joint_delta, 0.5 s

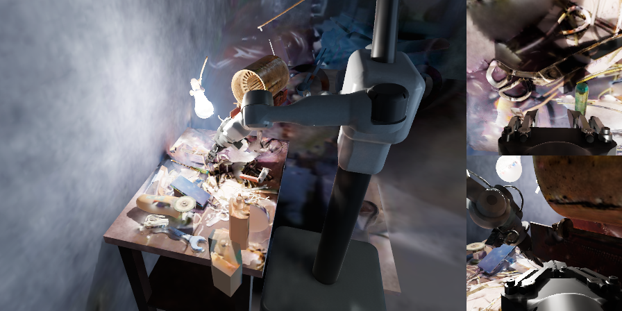R joints 68 -58 -129 128 31 -5 -20, 394 -226 242, 86 44 -24, 46 -89 0, 3. L joints 158 87 -81 -64 40 -4 26, 634 -100 63, 49 -29 -82, 25 95 -19, 46. Camera 210 1049 925, 21 -80 -57, -97 -25 0

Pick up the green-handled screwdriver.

R500500500500500500500499 L531503507540515488540487
